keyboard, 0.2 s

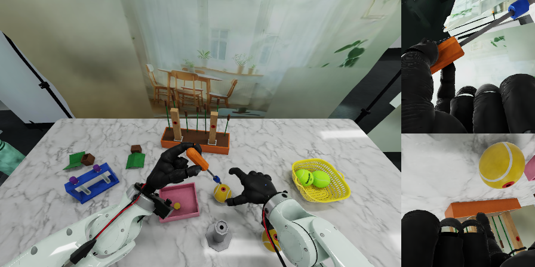R 115 540 236, -70 70 12, -16 1 -99, 84, tips -33 -90 203, -22 -197 195, -10 -130 105, 7 -131 92, 23 -123 99. L -3 330 216, 89 -44 -15, 19 5 98, 18, tips -18 129 205, -27 162 189, -21 130 100, -12 126 85, 11 123 92. Camera 611, 0 74 68, 100 0 0

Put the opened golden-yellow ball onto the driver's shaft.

R> a1 f6 w1 e1 z2 L> x18
